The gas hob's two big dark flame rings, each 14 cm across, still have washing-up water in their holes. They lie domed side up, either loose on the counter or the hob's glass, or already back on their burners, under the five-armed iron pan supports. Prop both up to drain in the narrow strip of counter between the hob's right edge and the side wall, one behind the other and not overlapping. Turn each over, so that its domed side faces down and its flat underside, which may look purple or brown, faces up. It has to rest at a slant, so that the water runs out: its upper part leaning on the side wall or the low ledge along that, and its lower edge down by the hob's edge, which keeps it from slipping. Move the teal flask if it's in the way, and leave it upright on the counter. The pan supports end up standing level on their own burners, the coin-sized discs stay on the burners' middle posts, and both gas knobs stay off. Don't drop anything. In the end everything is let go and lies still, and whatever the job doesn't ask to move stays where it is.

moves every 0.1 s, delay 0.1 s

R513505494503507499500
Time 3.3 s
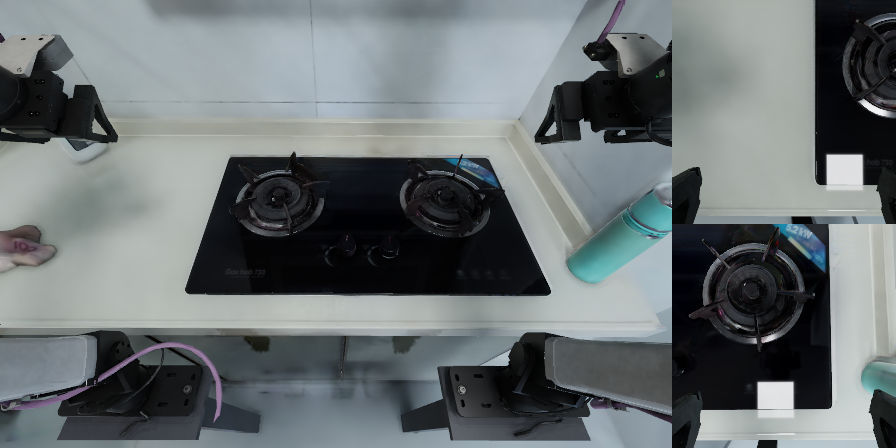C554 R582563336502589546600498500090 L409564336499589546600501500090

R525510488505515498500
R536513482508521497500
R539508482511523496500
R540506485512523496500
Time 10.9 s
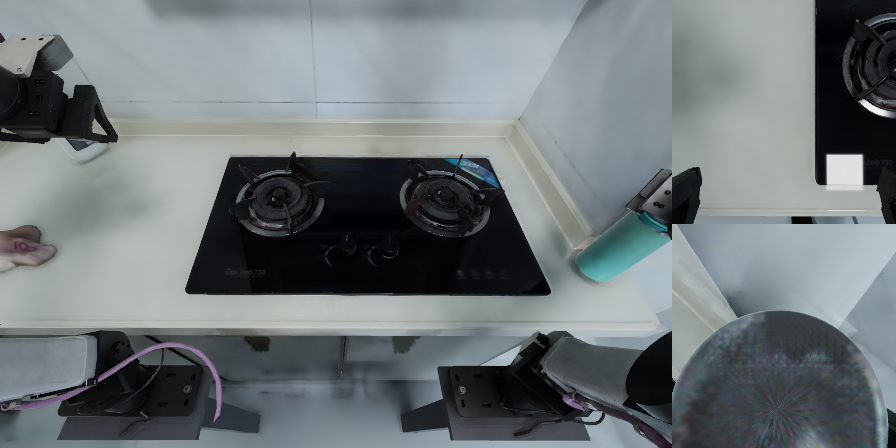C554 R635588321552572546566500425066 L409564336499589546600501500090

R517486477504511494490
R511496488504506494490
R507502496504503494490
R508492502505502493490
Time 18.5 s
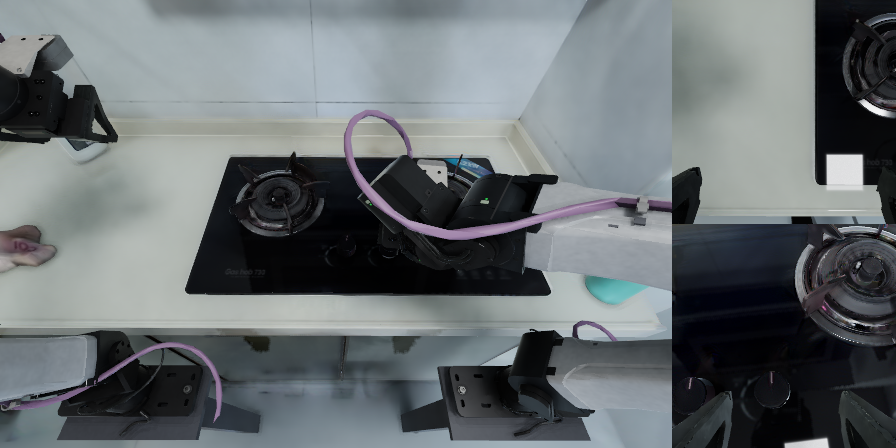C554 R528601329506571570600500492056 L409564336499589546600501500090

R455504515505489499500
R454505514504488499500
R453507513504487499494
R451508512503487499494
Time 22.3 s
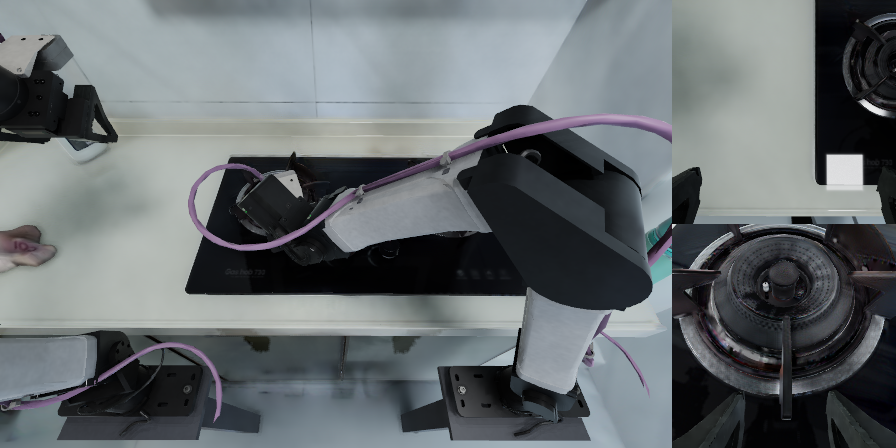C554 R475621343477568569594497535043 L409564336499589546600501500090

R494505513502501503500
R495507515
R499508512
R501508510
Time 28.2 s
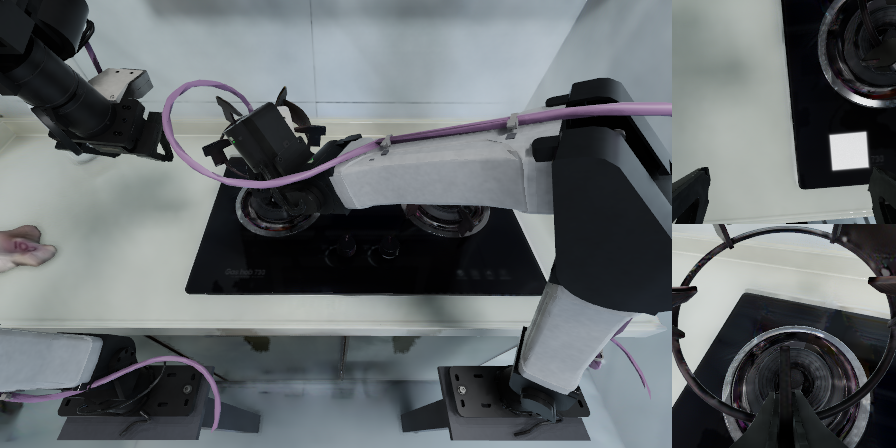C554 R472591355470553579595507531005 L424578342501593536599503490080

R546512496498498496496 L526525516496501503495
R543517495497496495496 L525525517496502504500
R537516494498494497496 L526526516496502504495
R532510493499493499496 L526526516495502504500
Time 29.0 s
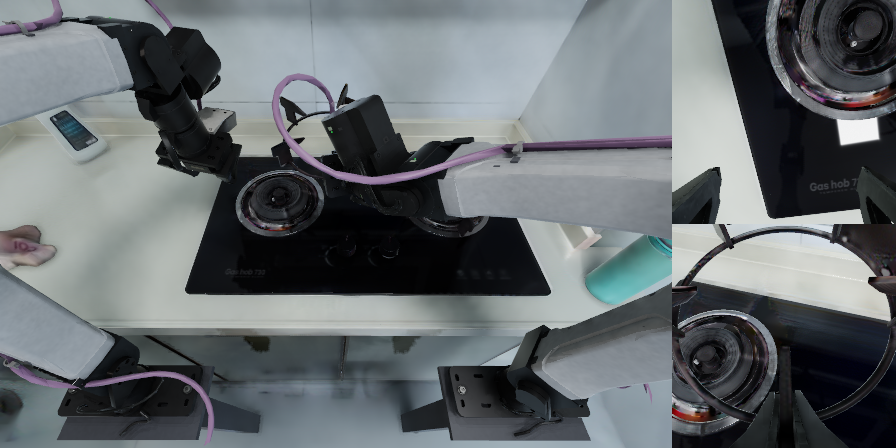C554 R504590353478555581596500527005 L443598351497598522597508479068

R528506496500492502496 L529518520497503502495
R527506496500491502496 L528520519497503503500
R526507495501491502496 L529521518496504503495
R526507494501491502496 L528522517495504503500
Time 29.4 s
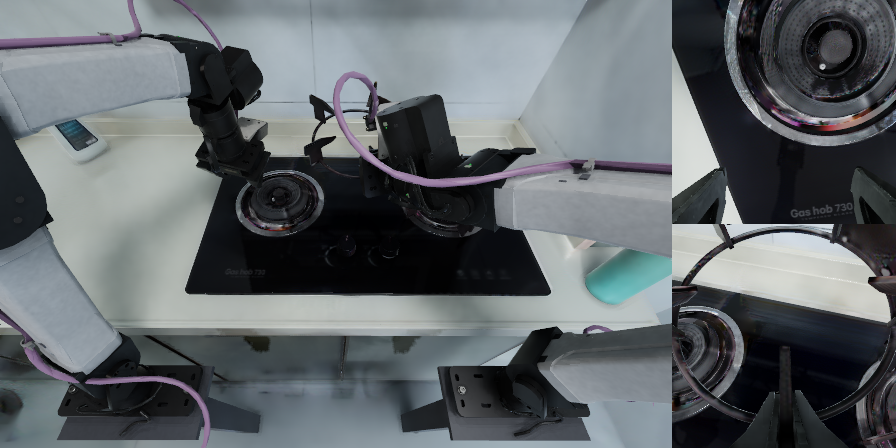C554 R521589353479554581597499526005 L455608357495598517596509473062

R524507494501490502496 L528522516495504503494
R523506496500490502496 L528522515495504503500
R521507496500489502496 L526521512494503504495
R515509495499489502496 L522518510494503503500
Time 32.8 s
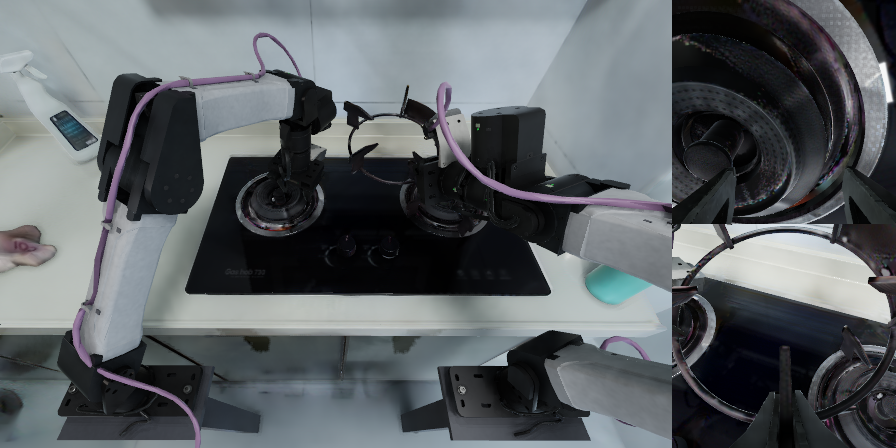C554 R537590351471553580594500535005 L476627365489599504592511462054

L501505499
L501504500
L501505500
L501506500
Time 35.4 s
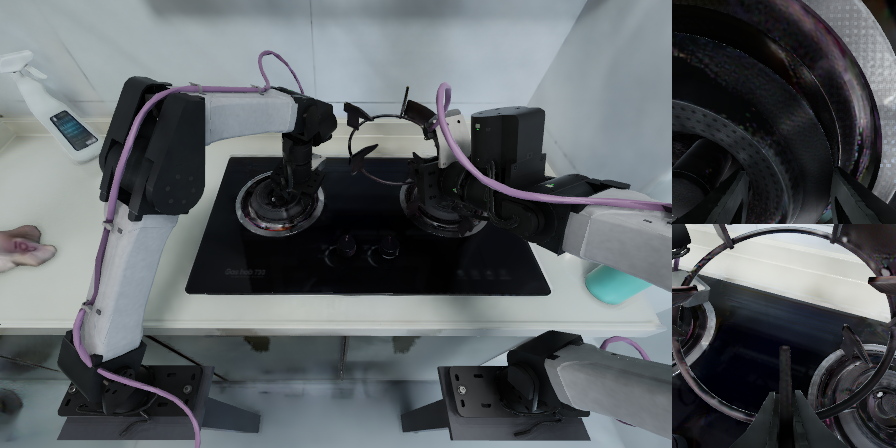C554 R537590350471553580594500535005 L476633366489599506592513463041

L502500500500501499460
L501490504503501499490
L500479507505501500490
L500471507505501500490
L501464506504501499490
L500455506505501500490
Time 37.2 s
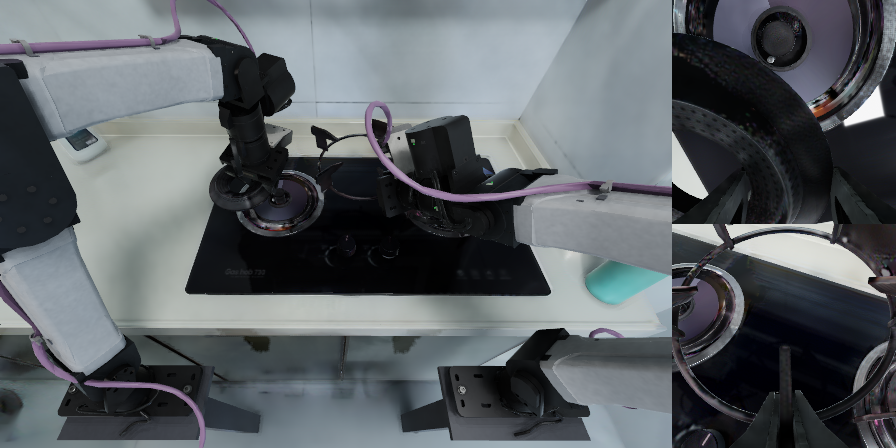C554 R518598349471561574592497538005 L461604351496599515595508469041

R463498508501507500496 L470454490518497493490
R463500507501507500496 L469455489517497494490
R464503506500507499496 L469456489517497494490
R465506504500507497496 L469457489517497494490
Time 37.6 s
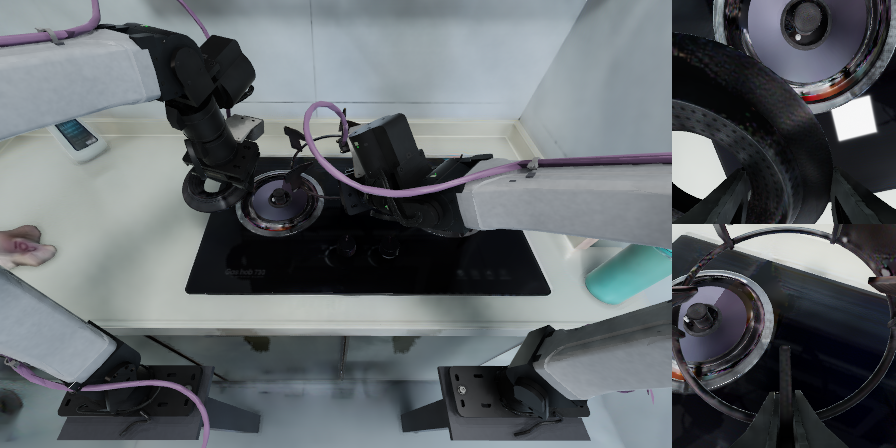C554 R505599350471562573593498538005 L453597345501597523596506472041

R466508503499507496496 L469459487517497494490
R468509501498507495496 L469460486517498494490
R469511501498507495496 L469460486517498494490
R472514501498507494496 L469460486516498495490
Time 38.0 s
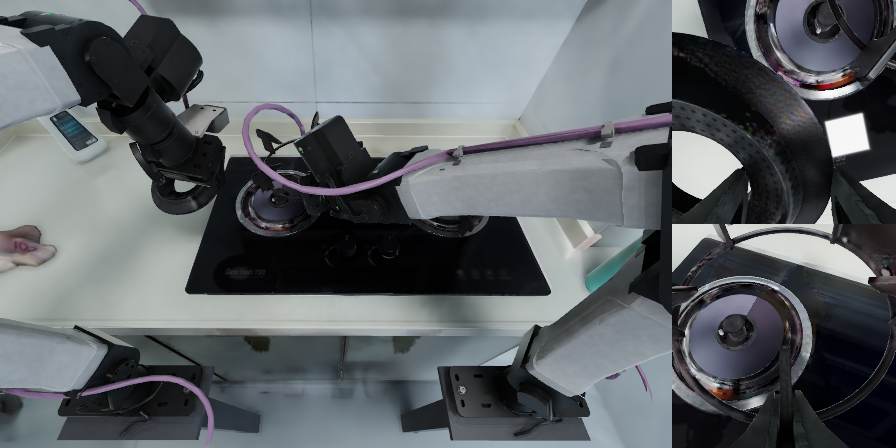C554 R490601351472564572593499537005 L444588339506594532597502477041

R474517500498507493496 L469461485516498495490
R481524500498507493496 L479470490513500497490
R487530499498507492496 L488479495511501499490
R498536499499507492496 L496485501509502500490
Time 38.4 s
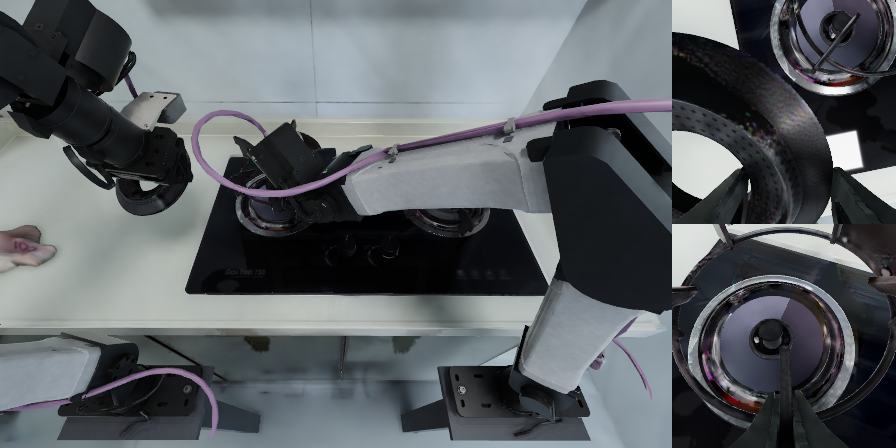C554 R476607351473566570593499537005 L435581333509591540598499480041

R505538500500506493496 L498487505508501500490
R509526501502506494496 L497485506509501500490
R509522502504505496496 L497485507509500500490
R508522502504505497496 L497485506509500500490
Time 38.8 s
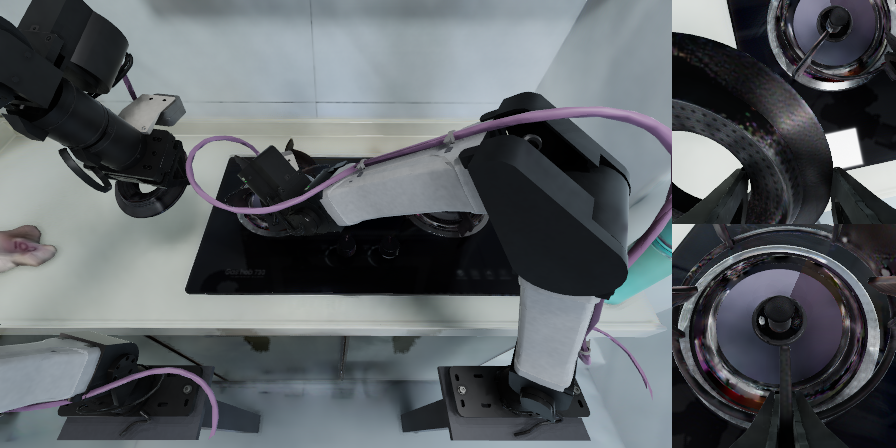C554 R474616351475569568593498536005 L436581333510591540598499479041

R509525501504505496496 L497487506508500500490
R508527499502504496496 L498490506506499500490
R509525498502503496496 L498495505504499500490
R508520498502503497496 L499498504
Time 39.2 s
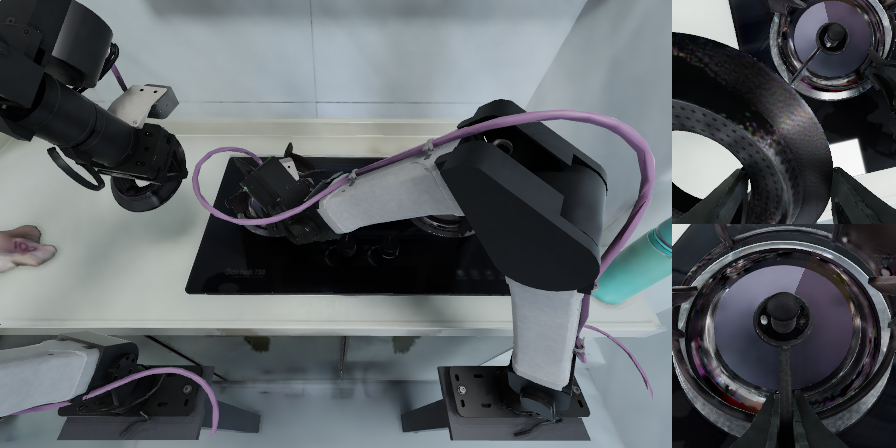C554 R473621352475568569594499535005 L435578334511589545598499478041

R507515498502503497496 L499499503
R506514498502503497496
R506515497501502497496
R506518496501502497496
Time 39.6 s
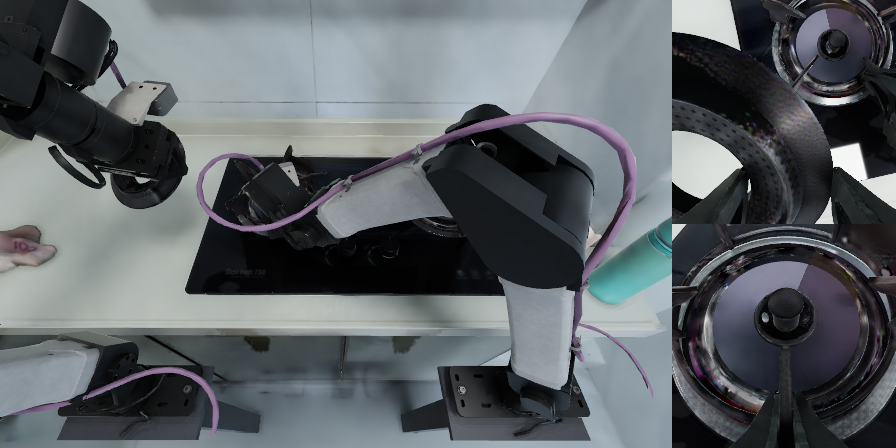C554 R472623352473567570594501535005 L435578335510588547598500479041

R506519495500501497496
R507518495500501496496
R508516494500501496496
R508513494500502496496
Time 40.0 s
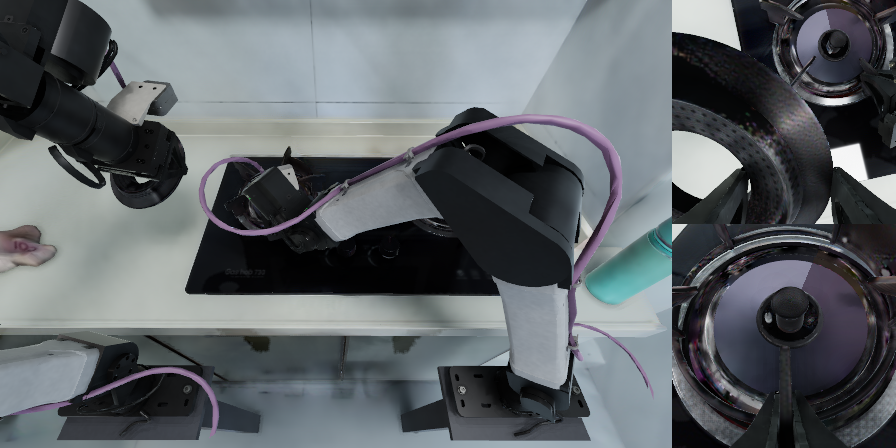C554 R471625352473566570594501535005 L435578335510588547598500479041

R509512494500502496496
R509512494500501495496
R509513494500501495496
R509511495500502495496
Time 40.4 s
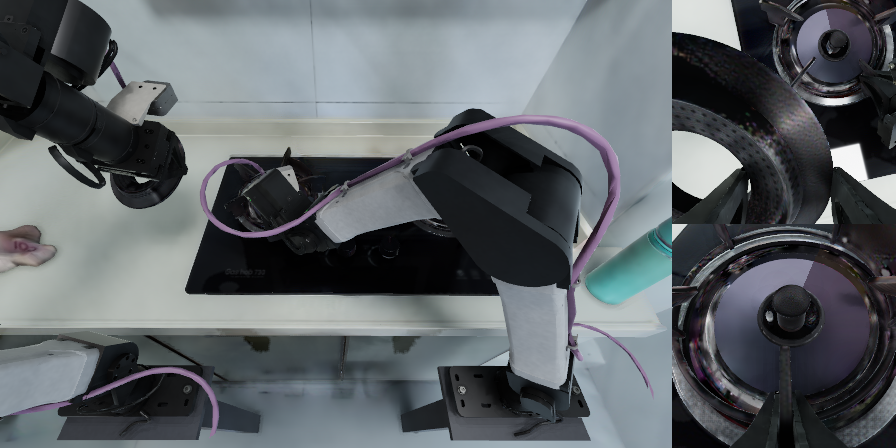C554 R472626352473566570593501536005 L435578335510588547598500479041

R507508498500502496496
R507504500500502497496
R507504500500502497496
R506504500500501497496
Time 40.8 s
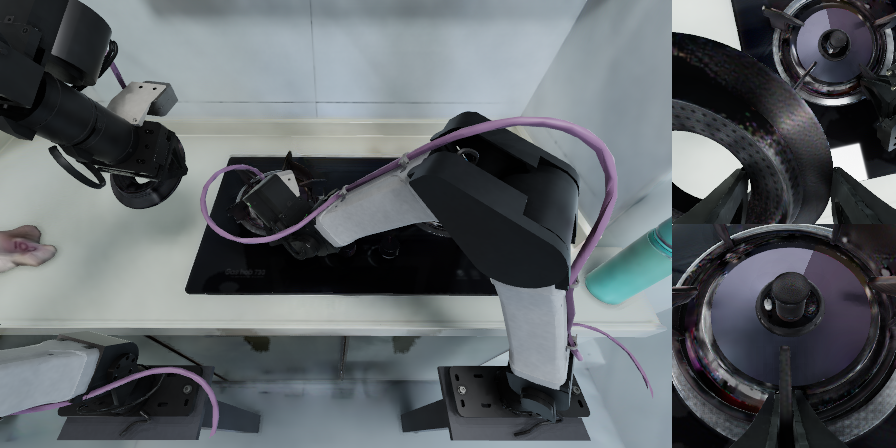C554 R472627351473566570594500535005 L435578335510588547598500479041

R505504500
R504504500
R504504499
R504504499
R504504499
R504504499
R504504499
R503504499
R503503499
R503503499
R503503499
R503503498
R502503498
R503503499
R503503499499500498526
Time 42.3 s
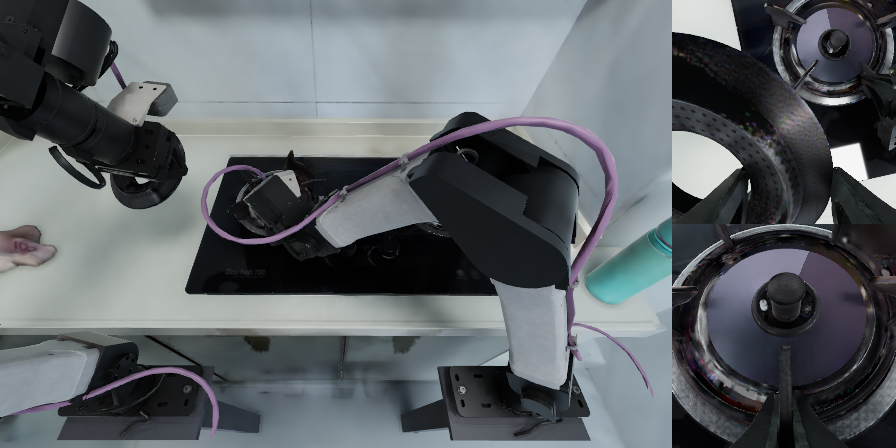C554 R472627351474566571594500534005 L435578335510588547598500479041

R503503499499500498526
R501503497498499499518
R497505495497498501500
R496504495496498502500
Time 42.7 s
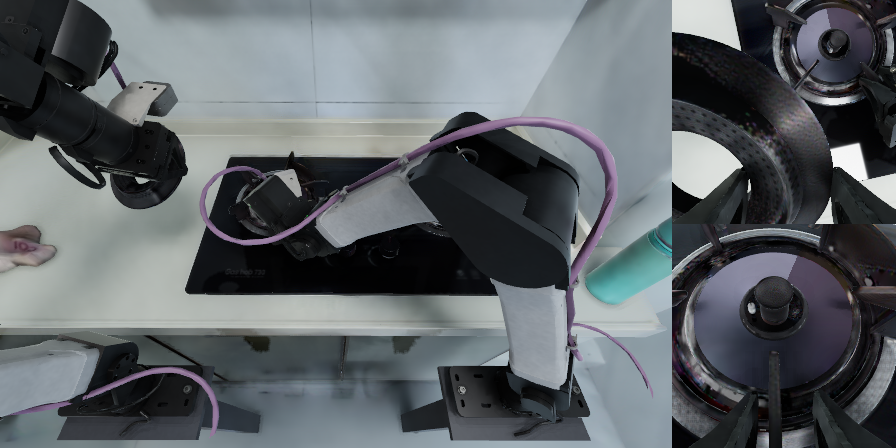C554 R474626352478565573594496533029 L435578335510588547598500479041

R496504495496498502500
R496504496497498502500
R496502497497499502500
R499490491
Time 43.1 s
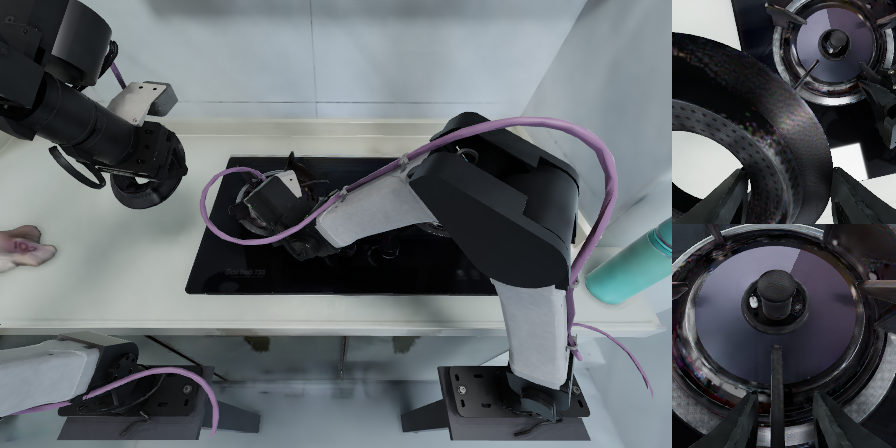C554 R474627351477566571594496534029 L435578335510588547598500479041

R503477485
R507464481499500503500
R507452479499500506500
R512452482496502512505
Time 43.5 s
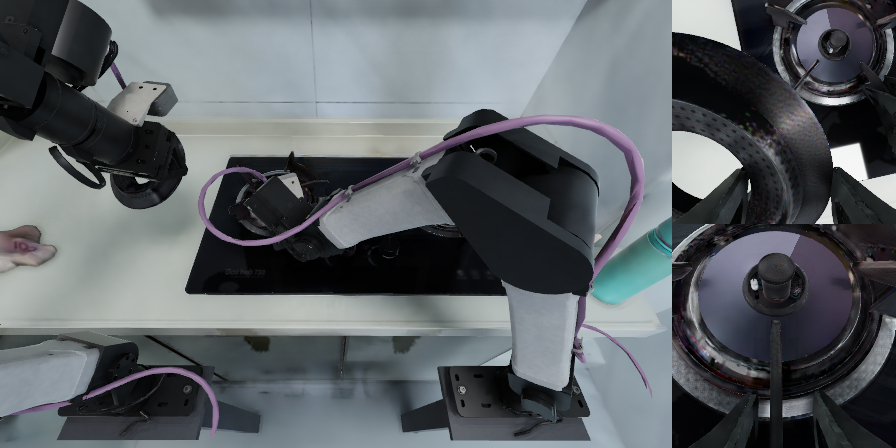C554 R476622346476569569594498535029 L435578335510588547598500479041

R517461484491503515505
R523474485486503518507
R523480487484503519505
R523481490483503521507 L514497499496502493490
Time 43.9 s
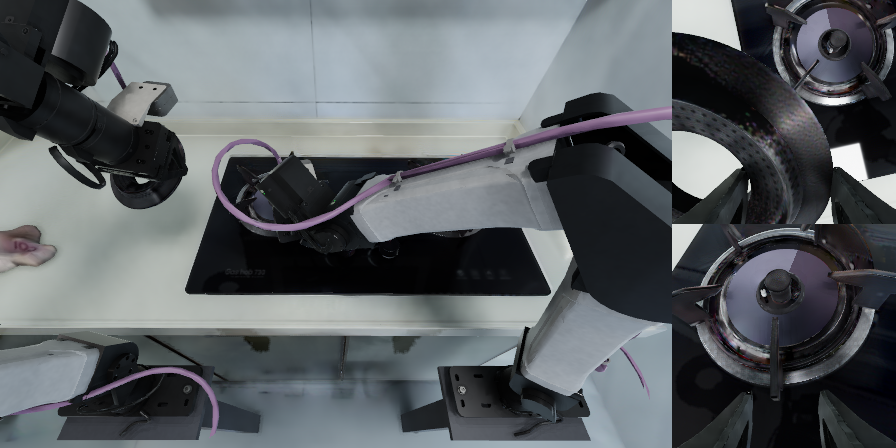C554 R482613341468571562594516531037 L435578335510588547598500479041

R519479489483503522505 L528495499493504485490
R517477487483502523506 L540492499491505479490
R516477486484502524500 L547489499490506475490
R516477486484501524506 L551487498489507473490
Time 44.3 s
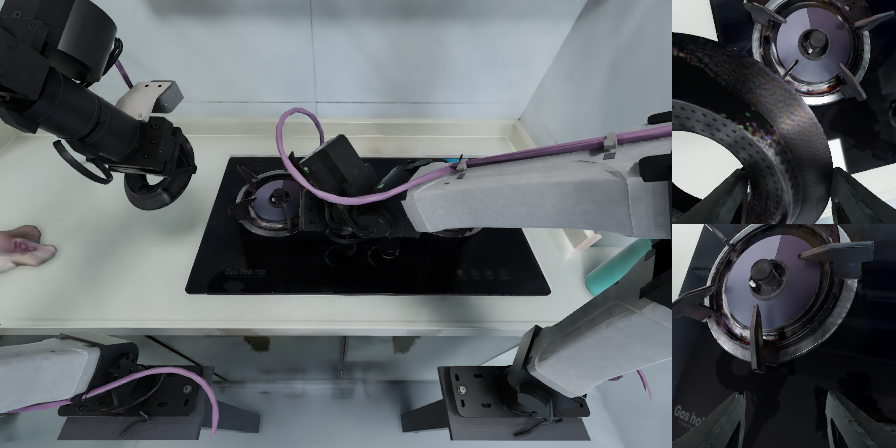C554 R491608339456573552589539522044 L441577335522588541597485479041

R516478486483501523505 L554487495489508471490
R515477487483501524507 L555486494488508470490
R515476486484501524505 L556485494488508470490
R515477484484500524506 L557482497489509469490
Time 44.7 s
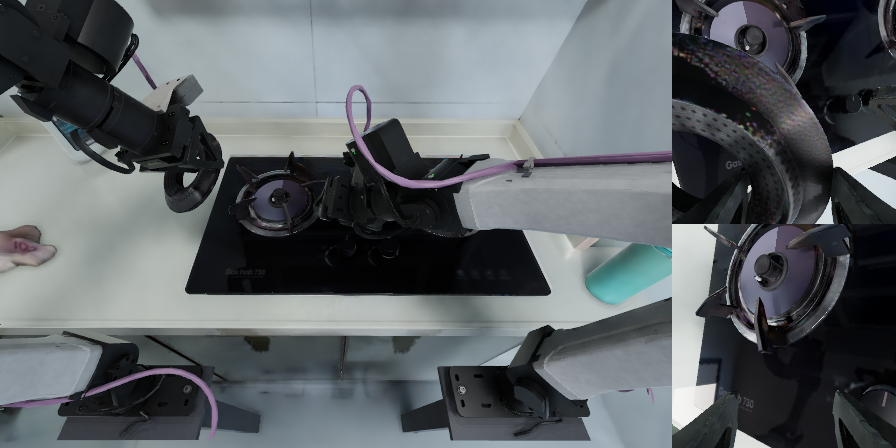C554 R498604337443570543579560509052 L454577334545584530589460479041

R515476484484500523500 L558480498490509468490
R515476485484499524506 L559478498491509467490
R515476485484499524505 L559477497491509467490
R516477484483499524507 L559480495489510467490
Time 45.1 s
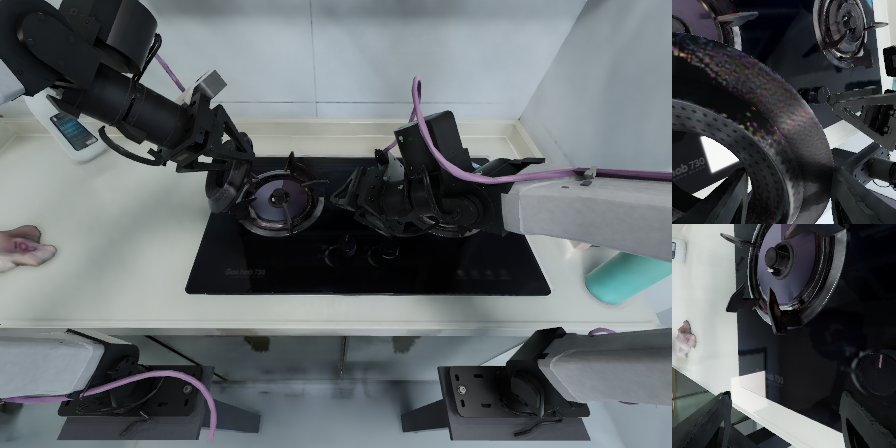C554 R505600334431563536567574496059 L466574335563574524577440479041

R514475483484498524505 L558483494487510467490
R514474482484498524506 L557483494487510467490
R515474482484498524500 L556481494488511466490
R516474482484498524506 L556477494489511466490
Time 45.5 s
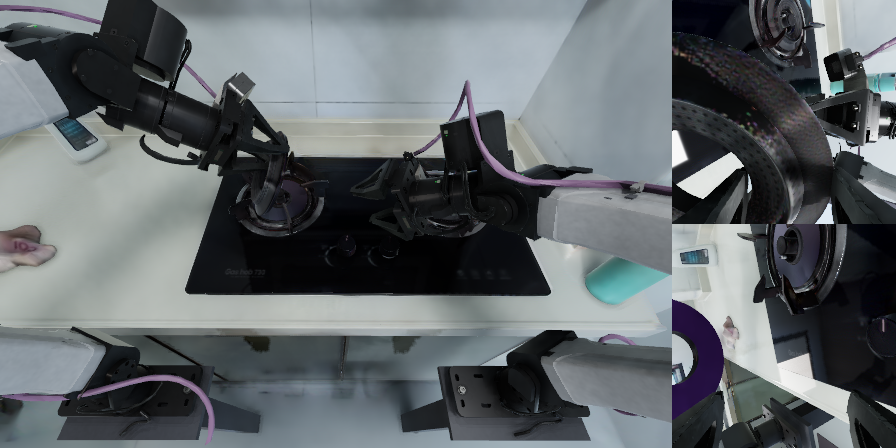C554 R513595331419551528546586478067 L482573335583554514556418485041

R516474482485498524505 L555473495490512466490
R514475482486497523507 L552472495491512467490
R511476484488497521505 L546471494493512470490
R508476487492496518500 L538471493495511473490
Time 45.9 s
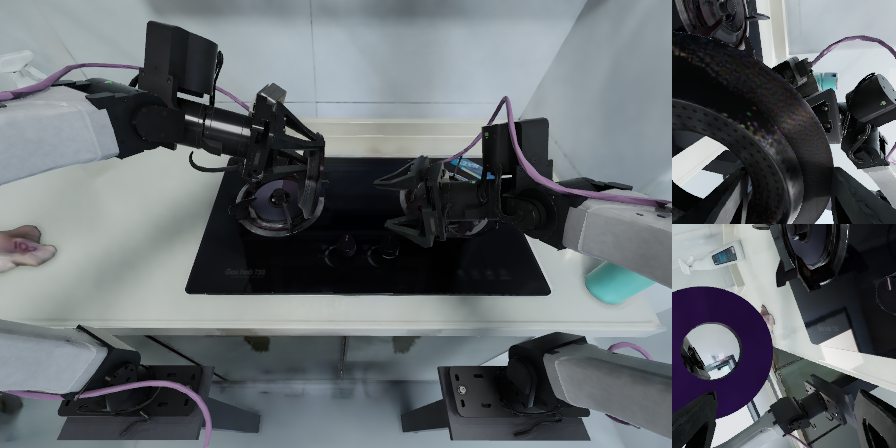C554 R520591328411538524527588460075 L496572335595532507532406494041

R504480490496496513500 L527473493498510480490
R503481491498496511500 L522474492499510482490
R503483492499497510500 L520478492500510485490
R505484494499498510500 L519484490500510486490
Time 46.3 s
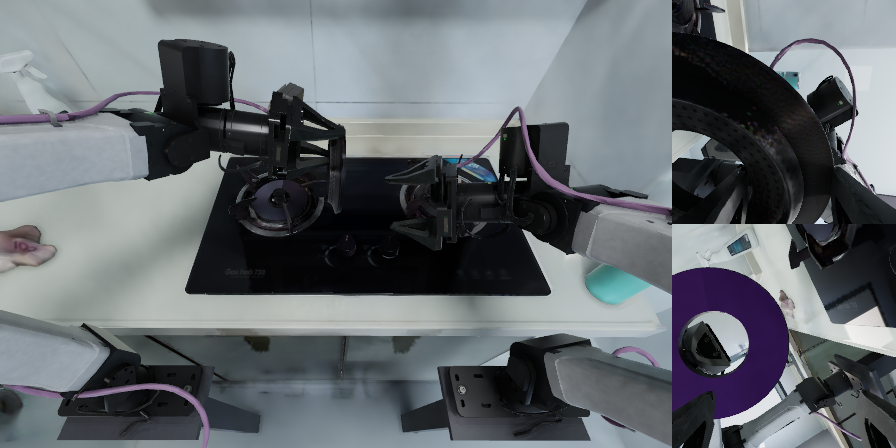C554 R521588326407531521518587454075 L502568336598518504518402497041

R505485494500498509500 L518488489500509488490
R504485495501498508500 L516489489500509489490
R503485495501498507500 L515487490501508490490
R503486495501498507500 L515487491501508490490
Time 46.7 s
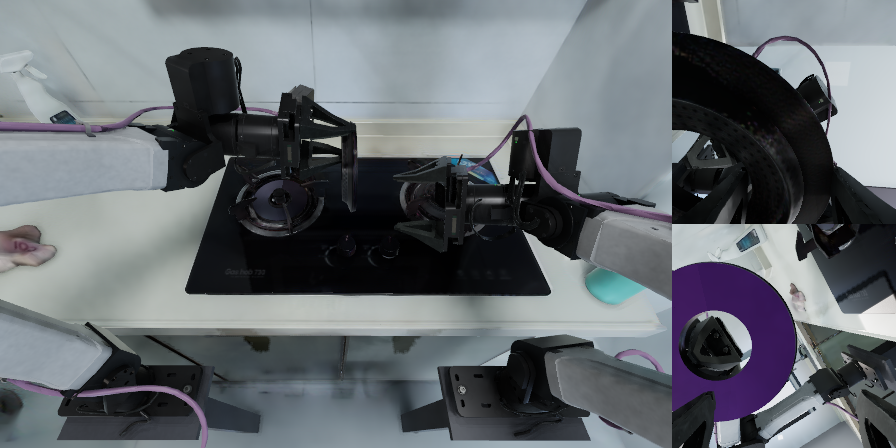C554 R524586325405525521511585449075 L506566335600509501509400500041

R503487495502498506500 L513490491501507492490
R502489496503498505500 L510493491502507494490
R500489497504497504500 L507494491502506495490
R499490497505497503500 L505495492503506496490
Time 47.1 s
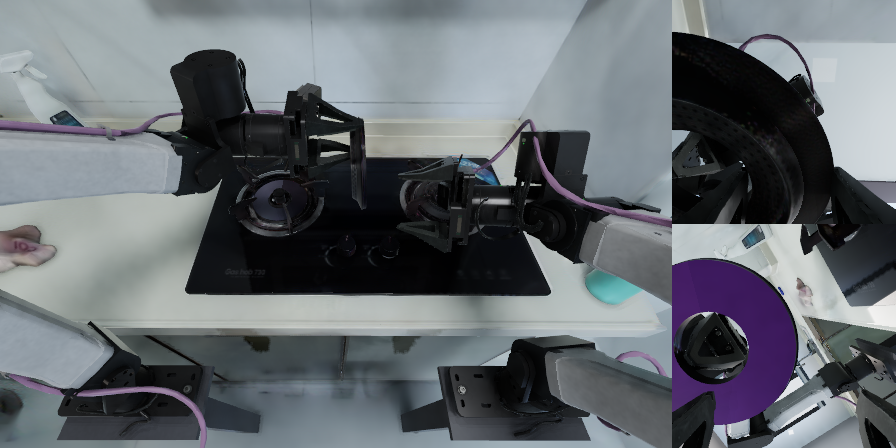C554 R524585324405522521508584447075 L508565335600504500504400501041

R500491498505498502500 L505497492503506497490
R500492498504498502500 L505498492502505498490
R500493498504499501500 L505499493502504499490
R500495499503499501500 L503498495501503499490
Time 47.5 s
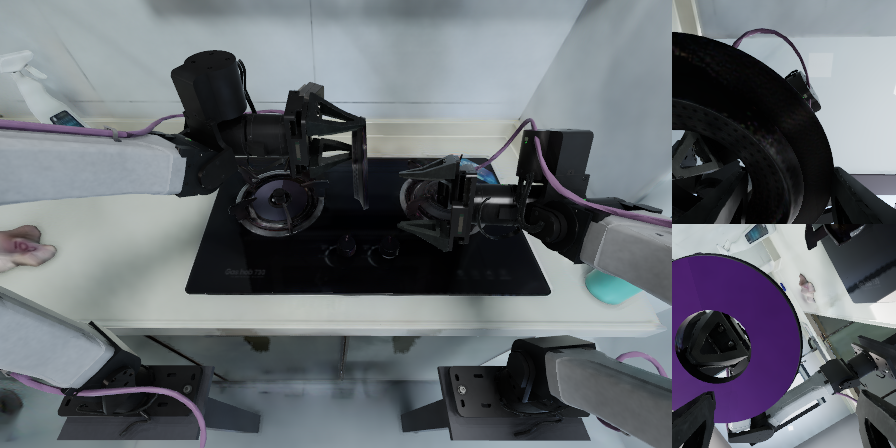C554 R524584324404520520507586449075 L510564334600502496502400500041

R500497500 L501499498
hold
hold
hold
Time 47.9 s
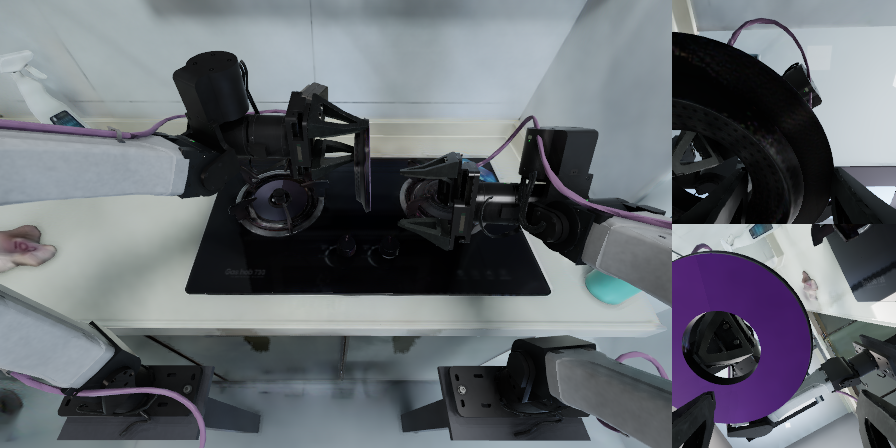C554 R524583324404519520507587451075 L510564333600501494501400499041

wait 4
R490504504500499500500
R481505507500498501500
R481506508
R482504509
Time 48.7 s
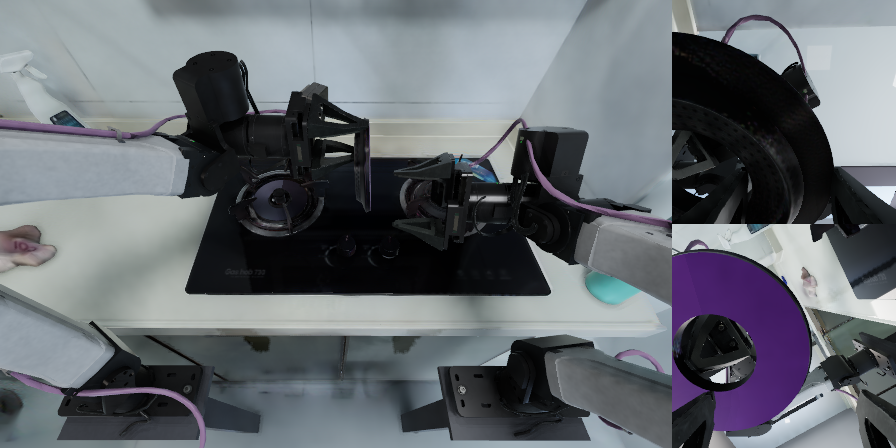C554 R520585324403518516508586450075 L510564333600501494501400499041

R484500511502503500500
R484501510
R489502510501503500500
R491502509500503500500
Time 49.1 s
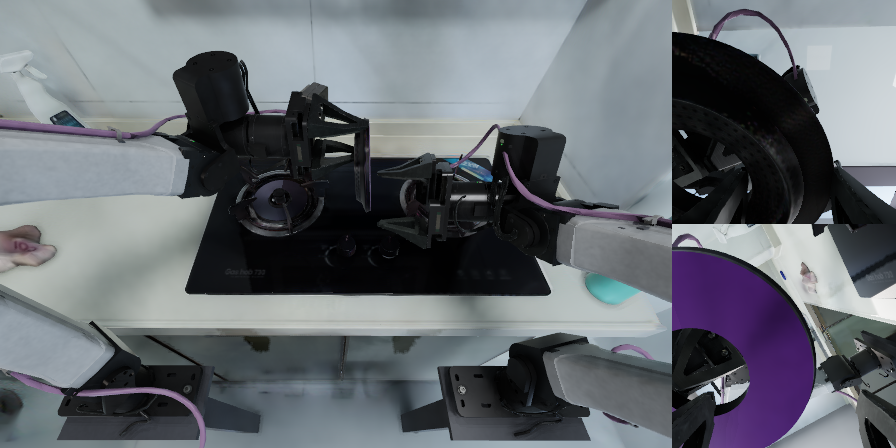C554 R516585325403518515508587451075 L510564333600501494501400499041

R491502508500503500500
R490502507
R490502507501503499500
R490502507501503499500
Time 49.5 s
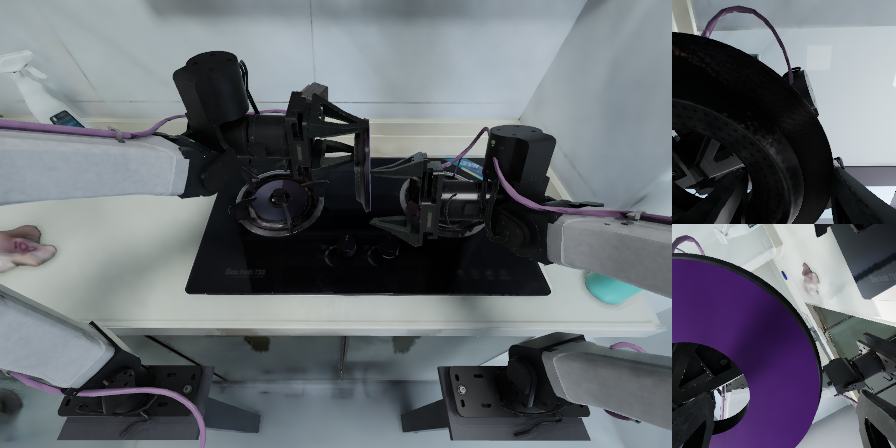C554 R513585326403517515507587450075 L510564333600501494501400499041

R491502506501503499500
R494502506500503499500
R497501506500503499500
R498501506
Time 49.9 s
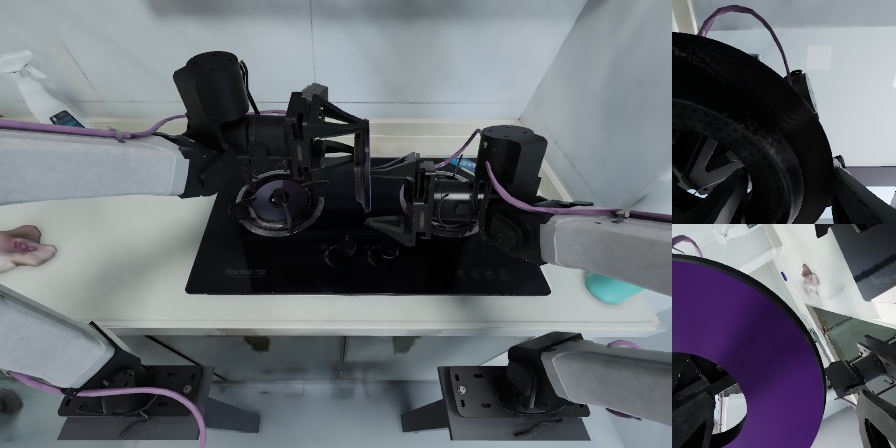C554 R511586327403517516508587451075 L510564333600501494501400499041

R498501505
R498501505
R498499504
R499499503
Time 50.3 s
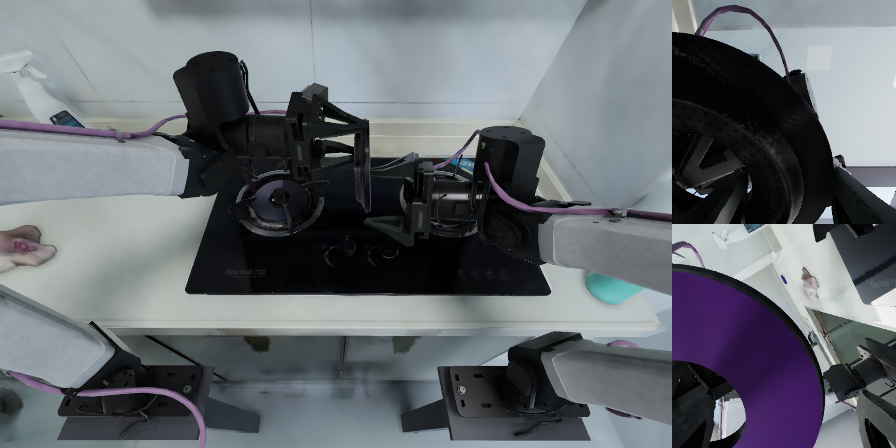C554 R511587327403518517507586450075 L510564333600501494501400499041

R499498502
R500498502
R500498501
R500497500
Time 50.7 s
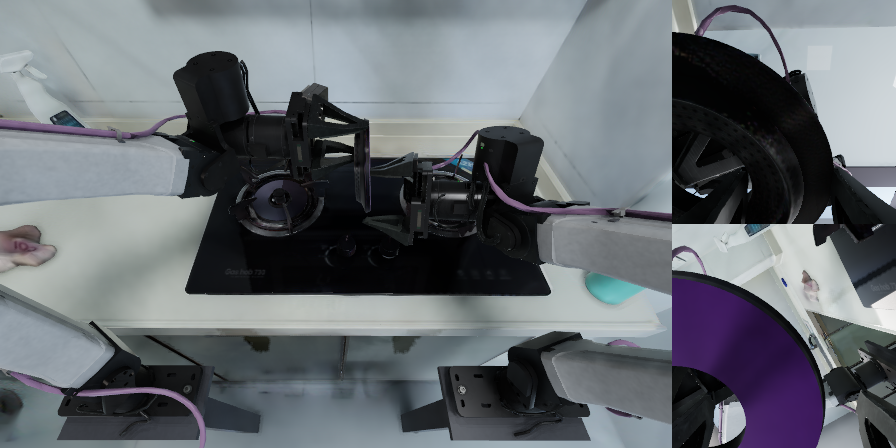C554 R511587328403518518507586450075 L510564333600501494501400499041

R500497500
R499497500
R500497500
R500498500
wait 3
R500500499500500500460
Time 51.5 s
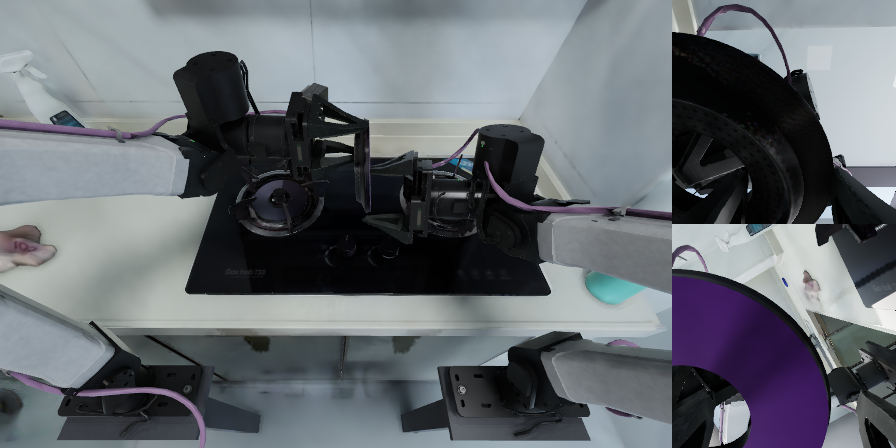C554 R511586328403518518507587450075 L510564333600501494501400499041

R500500499500500500460
R500500499500500500460
R500499500501500500460
R500499500501500500460
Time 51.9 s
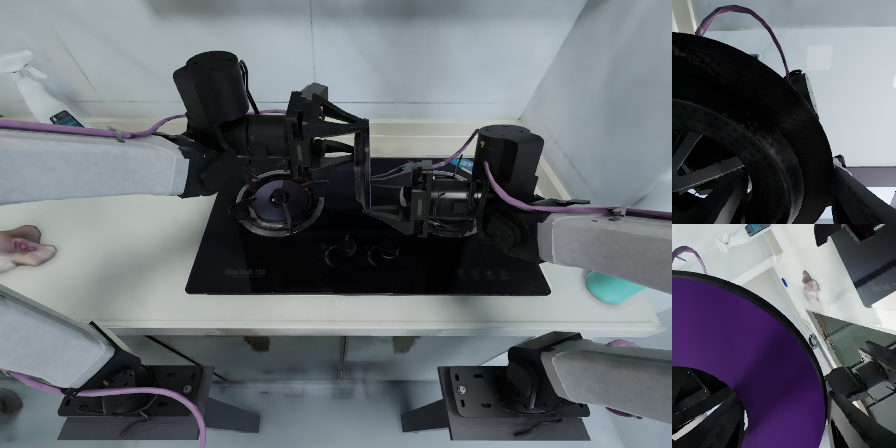C554 R511586328403519518507586450043 L510564333600501494501400499041

R500499500501500500460
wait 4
R499487500507498503490 L500504500499500501490
R497475500513497505490 L500509500497500502490
R497475500513497505490 L500513500495500503514
R497476500513497505490 L500517500494500504500
R512476500512497503490 L500521500492500506523
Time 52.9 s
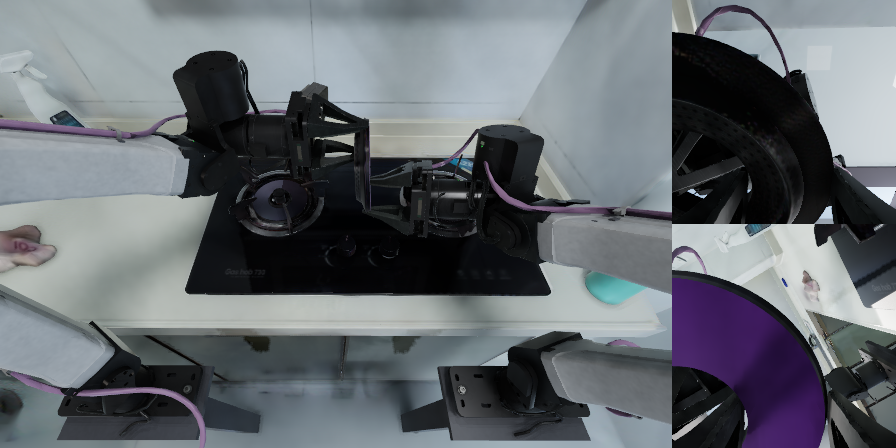C554 R511586328403518518507587450043 L510564333600501494501400499047

R526478499510498502490 L500526500490500507511
R536482504508501496490 L486526501491500506505
R538487508506504490490 L471525502492500506500
R535493510502505485490 L475532505500501510500
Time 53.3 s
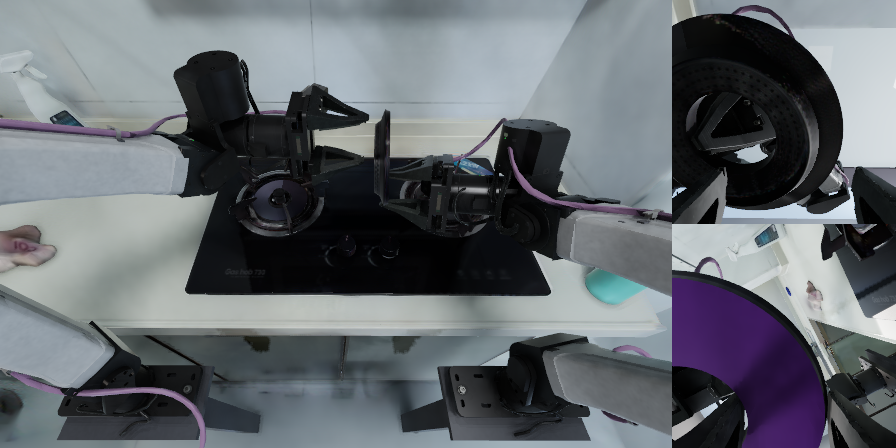C554 R521583332406522526508589454043 L508564334600502495502400500063

R535501510499506482490 L484539505507502514500
R536508512497508481490 L503543501513505516500
R537513514495510480490 L512545503516505518500
R538515515494511479490 L517552504516505519494
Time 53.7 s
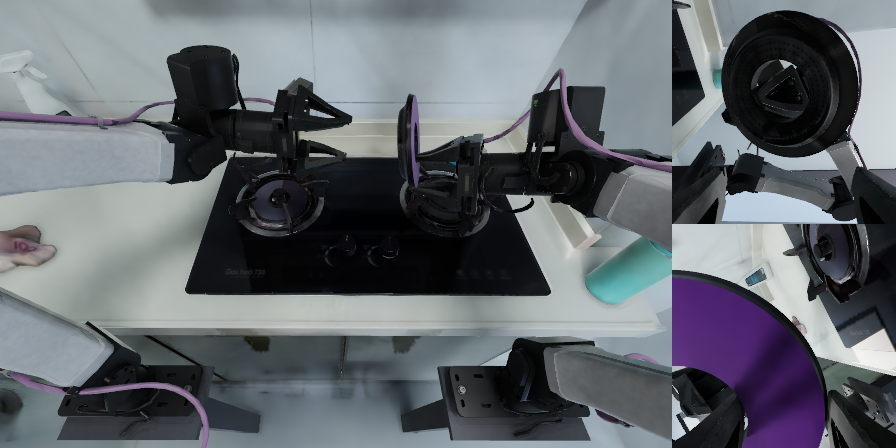C554 R531582336413536534518586452043 L505567338599510496509401487063

R539514516494512479490 L518559505515503521494
R539510518495513479490 L517561505516502522494
R539509520496513479490 L515559506517502522500
R540508521496513479490 L515557506518502522500
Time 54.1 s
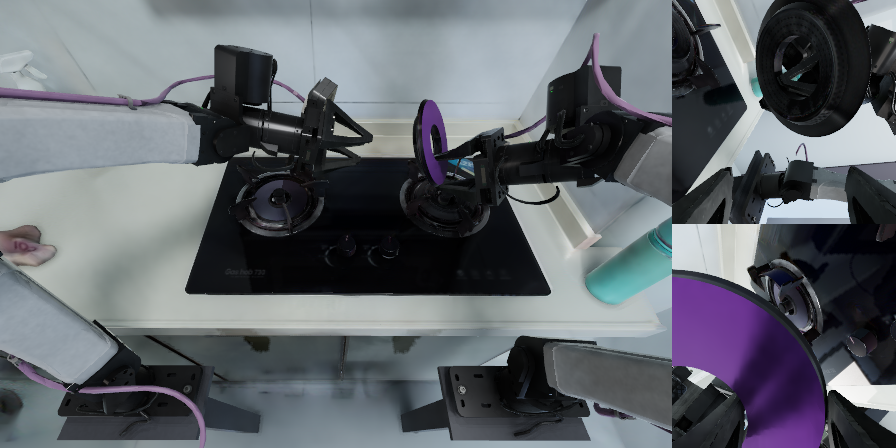C554 R543586342430557542528577443043 L512576342597524497522409465056

R541508523496514479490 L514556507518502522500
R542507524496514479490 L514556506518502522495
R543506524496515479490 L513556506518502522495
R544505525497515479490 L512556507519502522495
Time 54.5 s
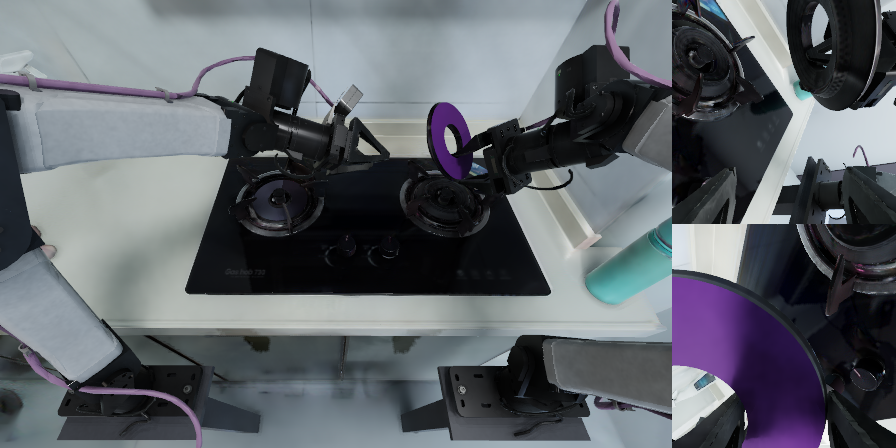C554 R555589348451573547536566434043 L519584346592539503534424444052

R545505525497516479490 L512556507519502522500
R545504526497516479490 L512555508519502522500
R546504527497517478490 L511555507519502523500
R547503527498518478490 L511554508520501523500
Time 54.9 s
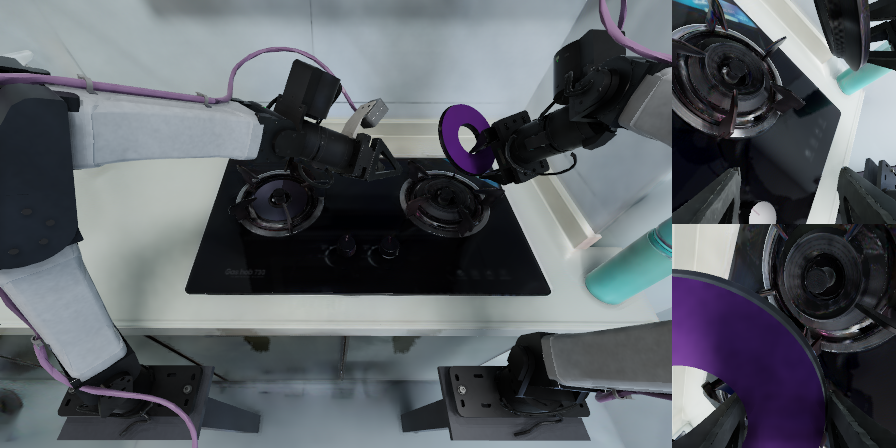C554 R567592354475584548540554426043 L525593350586550512542446427049

R548503527498519478490 L510554508520501523500
R548502527498519478490 L509554508520501523493
R549501527498519478490 L509554510520501523493
R549500527499519477490 L509552511521502522494
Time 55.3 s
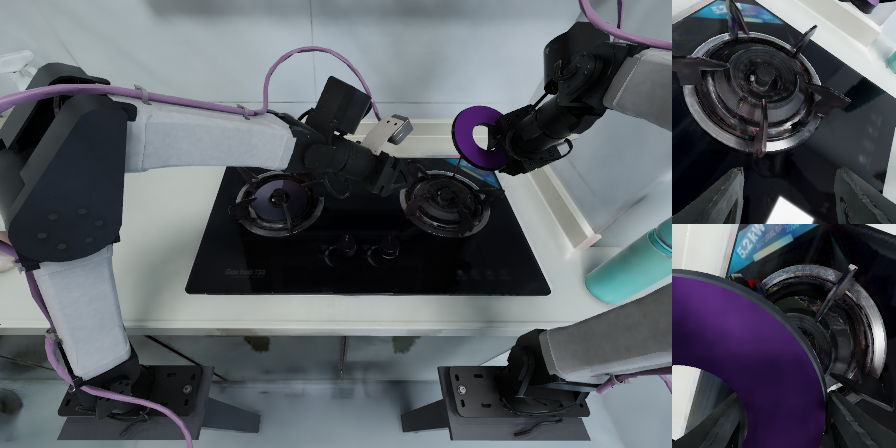C554 R581595362504590544538539416043 L533603353576560525548475416043

R550500526499520477490 L510550511521502522500
R551500525499521476490 L503541507515501517500
R551499526499521476490 L497533502508500513500
R552498525499521475490 L492526500502500509500
